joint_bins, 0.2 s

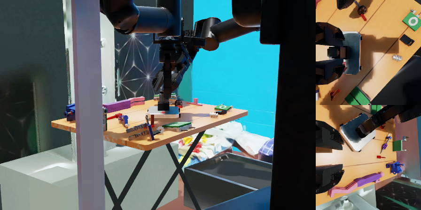R joints -49 -24 56 -51 -7 -7 70, 487 -64 71, -13 70 -70, 98 18 0, 37. L joints -49 21 -81 -101 -43 39 -89, 364 7 76, 0 0 -100, -79 61 0, 30. Camera -696 858 311, 78 -60 -20, -61 -79 0

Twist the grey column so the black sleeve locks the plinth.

128 128 128 128 128 128 128 118 127 122 123 129 127 163 127 0
